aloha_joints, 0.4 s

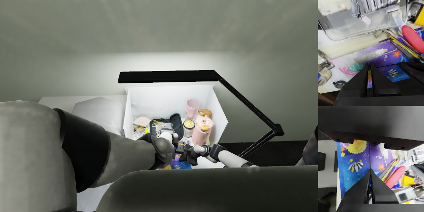R joints 0 20 -27 -63 -32 -8 -50, 393 -74 24, 0 57 -82, 100 -5 -3, 2. L joints -6 -30 22 -35 -39 48 2, 406 9 21, -1 -2 -100, -19 -98 2, 7. Torso joints 563. Base. Camera 64 58 817, 69 -2 -73, -3 -100 0
[-0.104, -0.531, 0.390, -0.609, -0.688, 0.839, 0.031, 0.08, -0.007, 0.350, -0.465, -1.097, -0.561, -0.147, -0.865, 0.02, 0.563, 0.000, 0.000, 0.000]

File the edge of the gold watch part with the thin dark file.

[-0.077, -0.545, 0.384, -0.647, -0.695, 0.857, 0.026, 0.00, -0.009, 0.354, -0.460, -1.092, -0.558, -0.153, -0.865, 0.00, 0.563, 0.000, 0.000, -0.001]
